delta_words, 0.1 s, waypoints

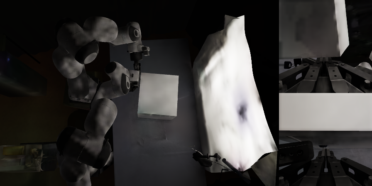R -24 1339 363, 39 92 -4, -8 -1 -100, 1. L -12 1284 397, 10 32 -94, -14 -93 -34, 1. Camera 1499, 0 97 23, 100 0 0

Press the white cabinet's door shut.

R left 12 down 10 away 6 tipaway 1 tipleft 1 close 1 L right 2 up 2 tipleft 1 close 1
